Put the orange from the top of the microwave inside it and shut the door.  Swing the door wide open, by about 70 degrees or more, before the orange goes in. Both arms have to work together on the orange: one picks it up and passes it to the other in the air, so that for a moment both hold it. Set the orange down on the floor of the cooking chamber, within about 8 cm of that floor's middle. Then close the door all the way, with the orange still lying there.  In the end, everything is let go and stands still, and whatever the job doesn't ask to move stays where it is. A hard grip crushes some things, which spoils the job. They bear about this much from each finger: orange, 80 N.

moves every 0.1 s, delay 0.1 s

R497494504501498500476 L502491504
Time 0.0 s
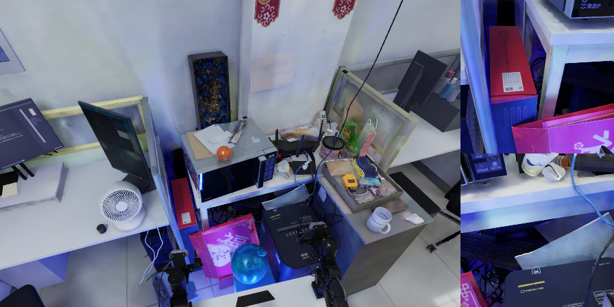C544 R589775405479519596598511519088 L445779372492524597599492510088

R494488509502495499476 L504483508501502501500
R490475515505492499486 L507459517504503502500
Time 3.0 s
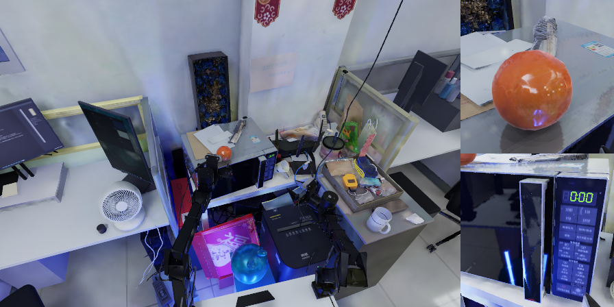C544 R569735435431501573573501569064 L482711449521515597598500479088

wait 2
R494502507500497500500 L503501508501501500500
R489504513500494500500 L506503516
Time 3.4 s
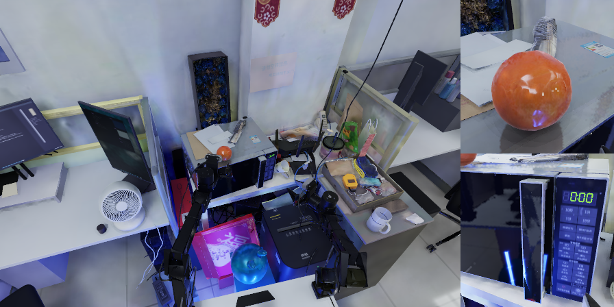C544 R568735436431501572572501569064 L482710449521514597598500479088

R478509525501487501500 L511508528
R471511533501482501500 L514513535
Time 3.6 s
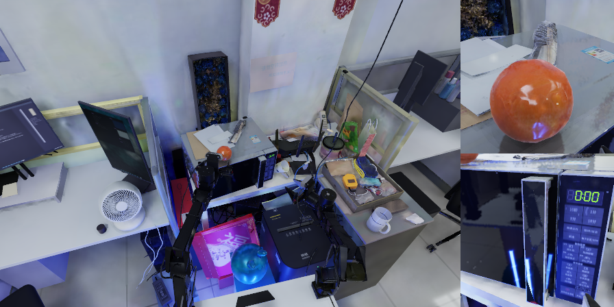C544 R566736439427502569569501573064 L483710453521513597598500479088

R466513538501479500500 L513511536
R465511537502478500500 L510509533
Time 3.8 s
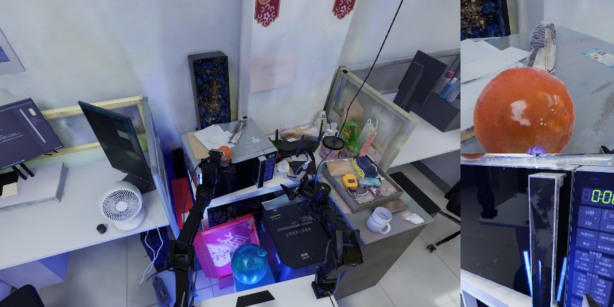C544 R560739447420502559559502580064 L485712460521513597598500478088

R466511535502479500500 L506507526
R468511532501481500500 L505507521
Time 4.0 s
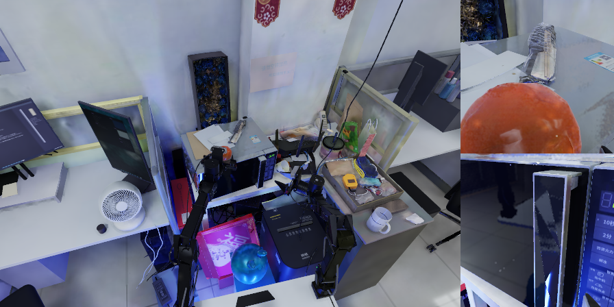C544 R553741454412501548548501588064 L487713466522513597598500478088

R471508526500487500500 L504506518
R473507522499492500500 L504507517
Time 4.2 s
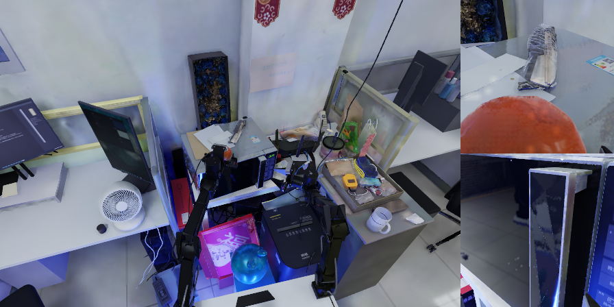C544 R548743461407501538538500593064 L488713469522513597598500478088

R474504519499496501500 L502507510498501500460
R474504518 L501506504498501500460
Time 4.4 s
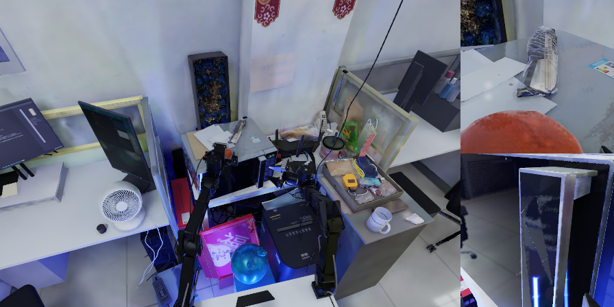C544 R542744464406500533533500594064 L488714472521513597598500478081

R478502511 L500503501499501500460
R482502504 L500503501499501500460
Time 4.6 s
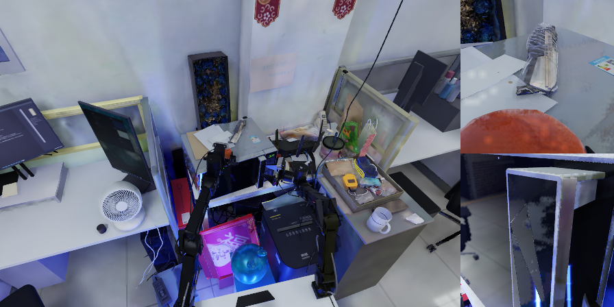C544 R537744467405500531531500595064 L489714472522514597598500478069

R490502501 L500503501499500500460
R496502502 L500503501499500500460
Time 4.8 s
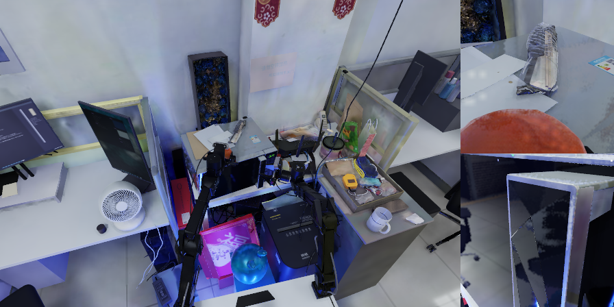C544 R534744467405500531531500595064 L489714472522514597598500478069

R500502502 L500503501
R501502502 L500503501
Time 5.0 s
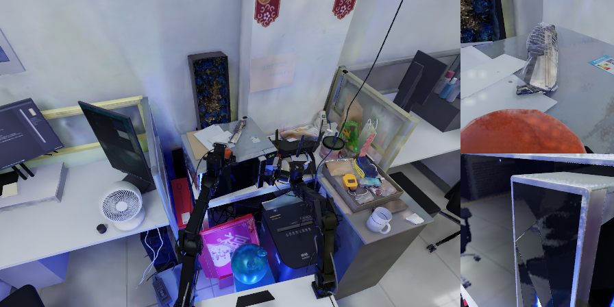C544 R533744467405500531531501595064 L489714472522514597598500478069

R501502502 L500503501
R501502502 L500502501
R500502501 L500502501
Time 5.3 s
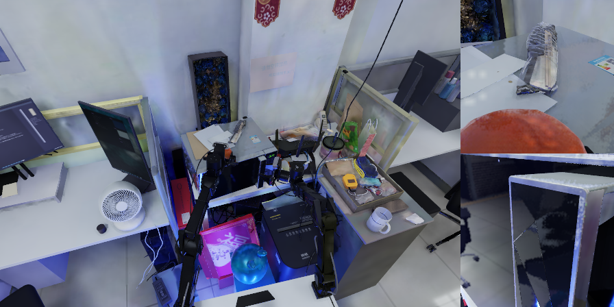C544 R534744467405500532532501595064 L489714472522514597598500478069

R500502501 L500502501
R501502501
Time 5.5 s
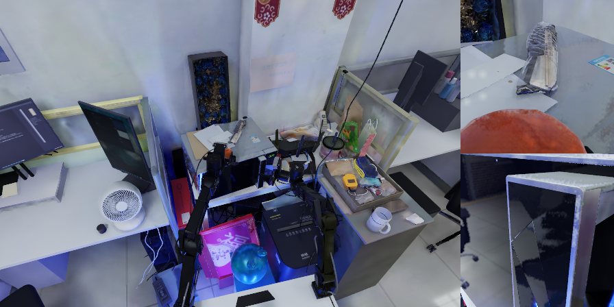C544 R534744467405500532532501595064 L489714472522514597598500478069

hold
hold
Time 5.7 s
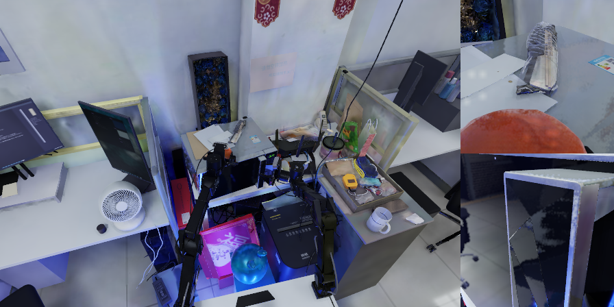C544 R534745468405500532532501595064 L489714473522514597598500478069

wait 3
L500494500501500500490
L500488500503500500490
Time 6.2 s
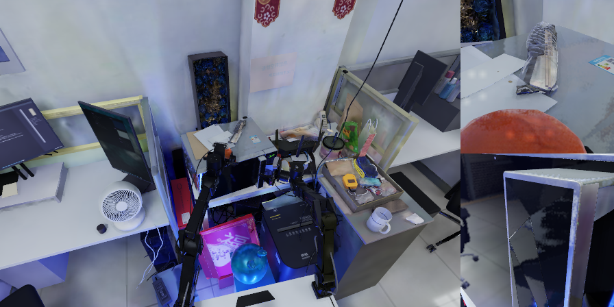C544 R534745468405500532532501595064 L489714473522514597598500478069

L500478499504500499490
L500468499506500498490
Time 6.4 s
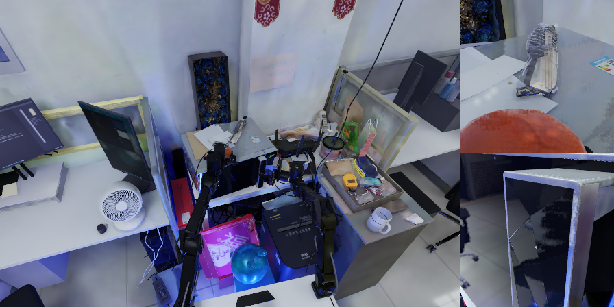C544 R534745468405500532532501595064 L489714473522514597598500478069

L499465497507500498490
L499464495508500498490
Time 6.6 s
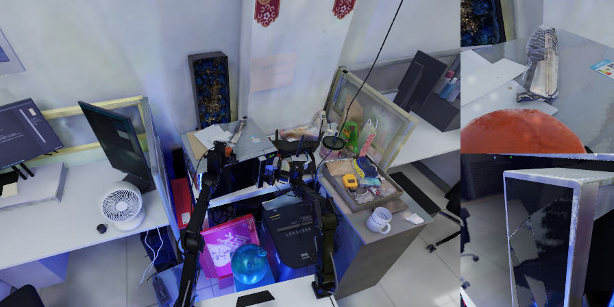C544 R534745468405500532532501595064 L489712474522514597598500478069

L499472495506500499490
L499480495504500499490
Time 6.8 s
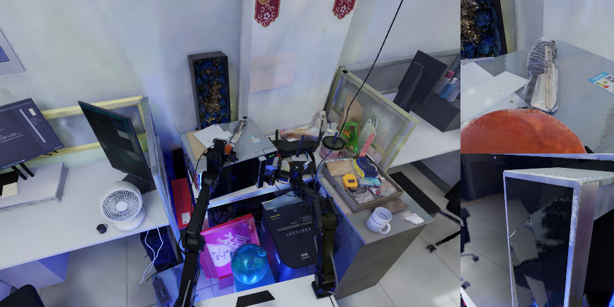C544 R534745468405500532532501595064 L489708474522511597598500478069

L499484495504500499490
L499483495505501499490
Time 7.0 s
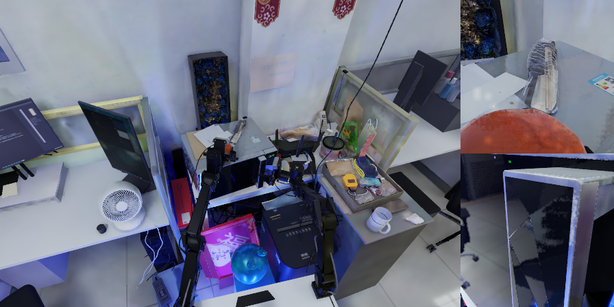C544 R534745468405500532532501595064 L489709474522512597598500478069

L499480495505501499490
L499472493507500498490
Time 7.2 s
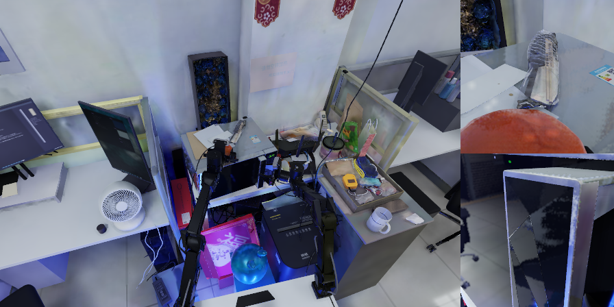C544 R534745468405500532532501595064 L489710475522514597598500478069

L500477494506500498490
L501493497
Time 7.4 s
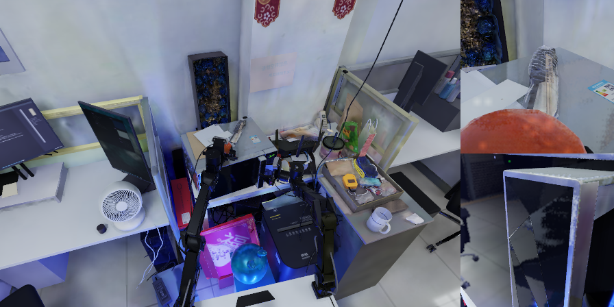C544 R534745468405500532532501595064 L488705474522509597598500478069

hold
L500497499
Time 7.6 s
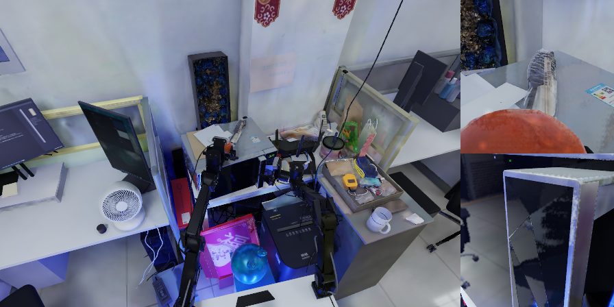C544 R534745468405500532532501595064 L489705473522508597597500478069

L500495499
L500496499
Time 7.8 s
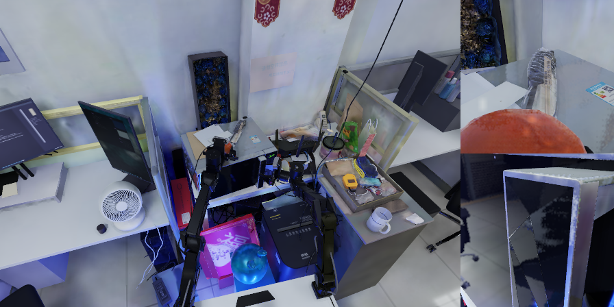C544 R534745468405500532532501595064 L489704473522508597597500478069

hold
L500503501
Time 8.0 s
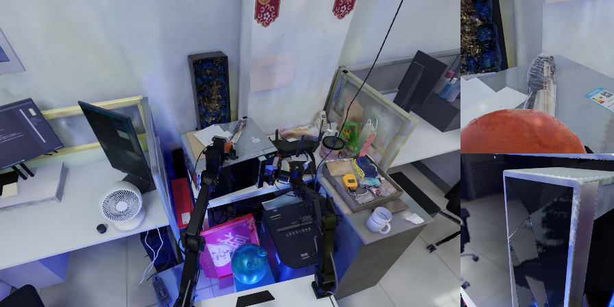C544 R534745468405500532532501595064 L489703473522507597597500478069

hold
hold
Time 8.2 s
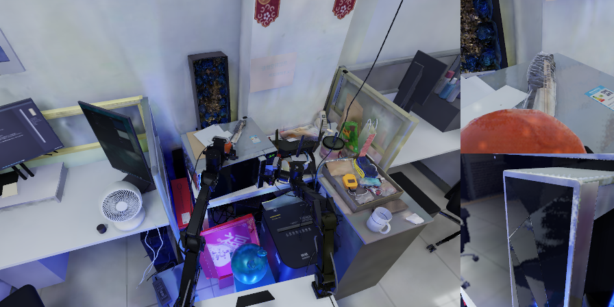C544 R534745468405500532532501595064 L489704473522507597597500478069

R500500492 L503500494499503497490
R500500485500502499500 L507499488498505494490
R502495471501504500500 L512494481498508489490
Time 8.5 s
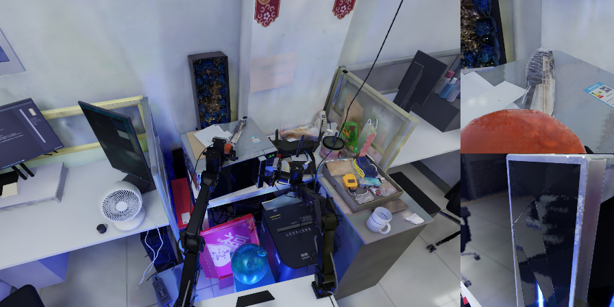C544 R534747466405501533533503594064 L489705472524509597597498476069

R502491462503505500500 L515489476499510486490
R500491450504505500500 L517490474498511484490
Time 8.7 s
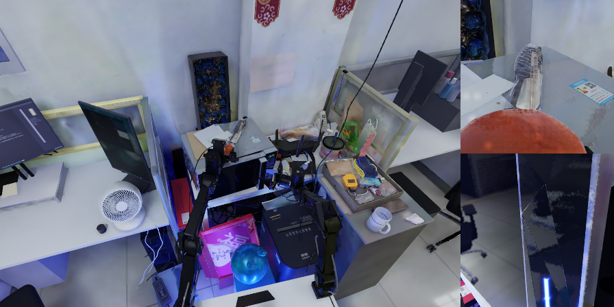C544 R535747461407502537537504593064 L491705468529509595596491472069

R499492446504506500500 L516492475497512484490
R495492443504506500500 L516494476496512485490
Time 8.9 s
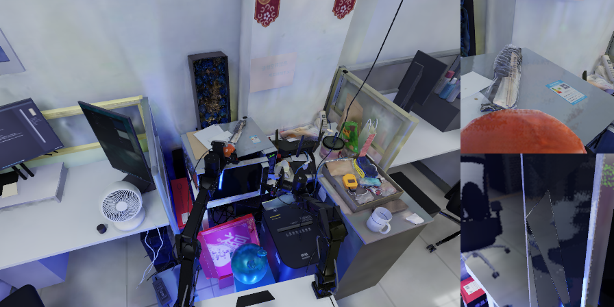C544 R536746451409502541541504591064 L494703464536508593592481466069

R493492444504506500500 L516494476495511485490
R491494445503506500500 L516494475494511485490
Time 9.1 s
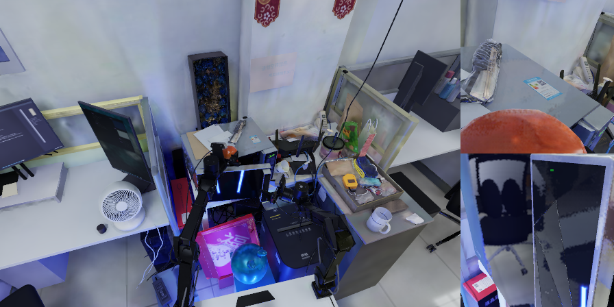C544 R535746440410502544544503590064 L497703459542507590588472461069

R490495446503507500500 L517494474494512486490
R486497449502509500500 L516495475493512486490
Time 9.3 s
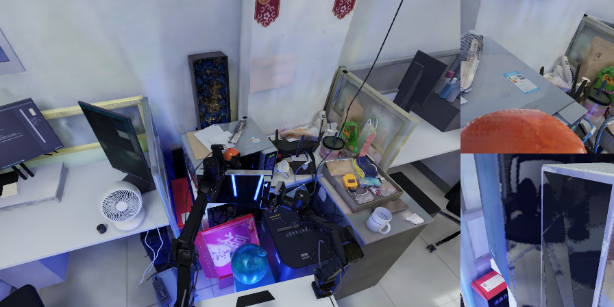C544 R533745429412502547547502588064 L500702454549506587582462457069

R484498450501510500500 L516496475493511486490
R481499453501512500500 L516496475492511487490
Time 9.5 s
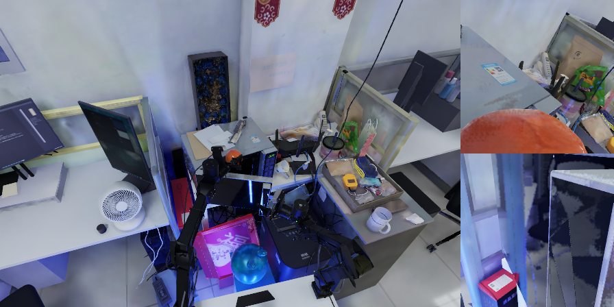C544 R530744418414501551551501586064 L503701450555505583575454453069

R479500455501514499500 L516496475492512487490
R476500458500516499500 L515496475491512488490
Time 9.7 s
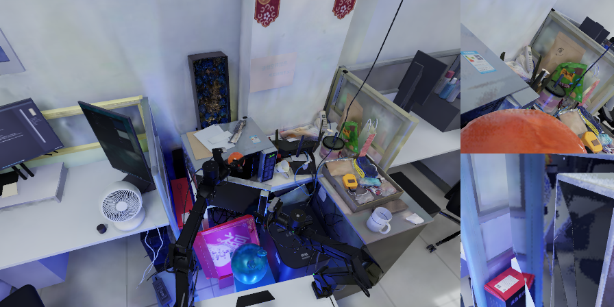C544 R525744408417501556556501583064 L505700445561504579568445451069

R474500460500517499500 L515497475490512488490
R472500462501518499500 L516497475489512488490
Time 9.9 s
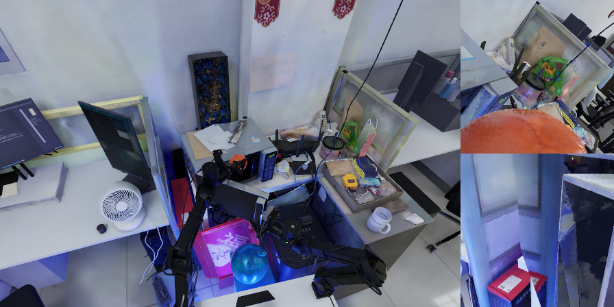C544 R520744398422501563563500578064 L508699441566503575560438450069

R469498464501518500500 L516498475489512489490
R467494468501518501500 L515498476489511489490
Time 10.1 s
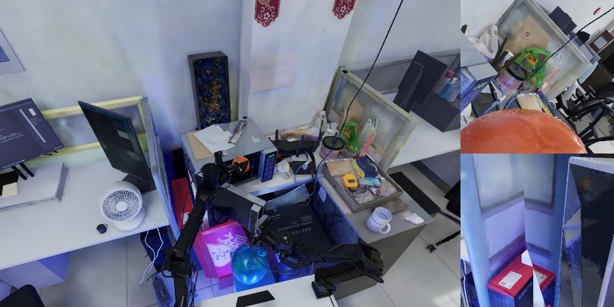C544 R513746390429503570570499571064 L511698436572503570551430450069

R465493469501517502500 L515498476489511490490
R462494471501517502500 L512499481491510492490
